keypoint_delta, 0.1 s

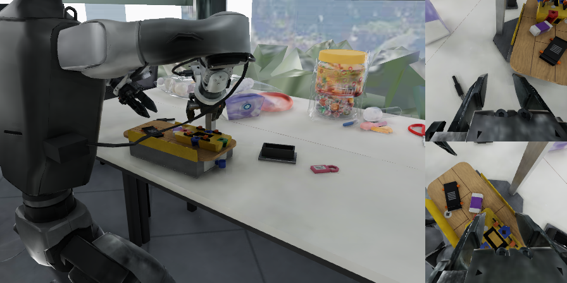R -25 263 774, -18 80 58, 96 1 29, 50. L -173 293 922, 72 66 -21, -30 3 -95, 42. Camera 359, 0 38 92, 100 0 0

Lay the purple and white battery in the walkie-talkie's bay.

R485501515509504500501503495 L491505516527488526505487539
